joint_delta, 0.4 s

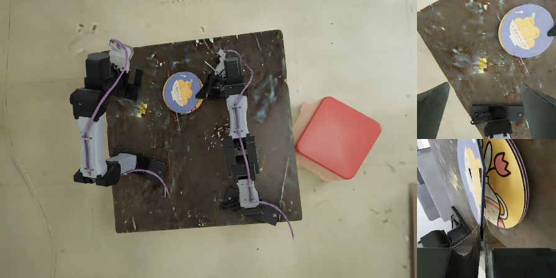R joints 27 124 85 -29 -50 27, 324 90 61, -12 80 -59, 11 -58 -81, 3. L joints 11 84 110 -87 6 10, 270 274 310, 49 0 -87, -1 -100 0, 87. Camera 213 -184 1559, -2 12 -99, 33 -93 -12

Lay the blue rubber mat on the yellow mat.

R493524487503488483497
